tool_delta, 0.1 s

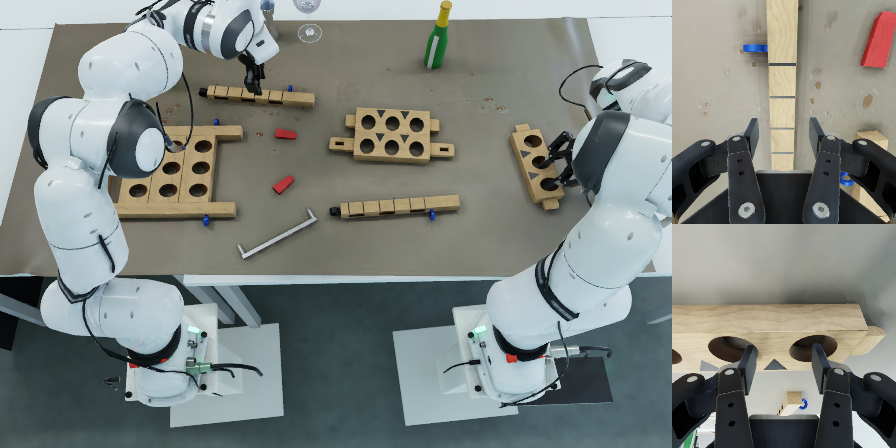R 510 1127 607, -55 82 -13, 19 -3 -98, 51. L -221 1090 866, 0 100 0, -10 0 -99, 52. Camera 1160, -1 92 39, 100 2 0

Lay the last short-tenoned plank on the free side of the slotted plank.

R507492512504499500501 L500500500500500500501
